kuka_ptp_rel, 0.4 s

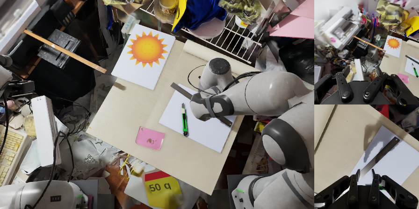R joints 33 12 -8 -148 5 161 105, 406 -204 46, 1 0 -100, -100 -9 -1, 43. L joints 4 -65 6 -161 2 126 8, 350 440 417, 50 0 -86, -2 -100 -1, 88. Camera 3 14 1207, 32 -1 -95, -3 -100 0

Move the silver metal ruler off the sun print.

R: PTP_REL {A1 3.18, A2 1.20, A3 -2.61, A4 0.05, A5 2.07, A6 1.15, A7 15.13}
R: GRIP(42.1)
